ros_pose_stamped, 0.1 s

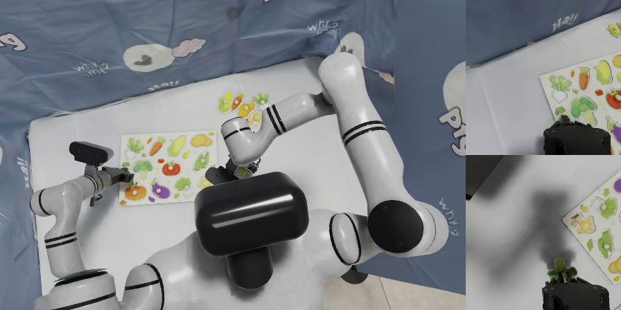R 246 -69 50, 7 -8 -99, 76 65 -1, 12. L 322 287 14, 36 -20 -91, -50 -87 0, 0. Camera 39 17 950, 26 -7 -96, -24 -97 0
right_pose: {position: {x: 0.2464, y: -0.0694, z: 0.0496}, orientation: {x: 0.415, y: 0.908, z: -0.025, w: 0.047}}
right_gripper: {position: 0.0122}
left_pose: {position: {x: 0.3217, y: 0.2866, z: 0.0145}, orientation: {x: 0.944, y: -0.252, z: 0.205, w: 0.054}}
left_gripper: {position: 0.0003}

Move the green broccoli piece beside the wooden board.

right_pose: {position: {x: 0.2449, y: -0.0583, z: 0.0402}, orientation: {x: 0.362, y: 0.931, z: -0.016, w: 0.051}}
right_gripper: {position: 0.0000}
left_pose: {position: {x: 0.3197, y: 0.2865, z: 0.0125}, orientation: {x: 0.945, y: -0.252, z: 0.201, w: 0.055}}
left_gripper: {position: 0.0027}
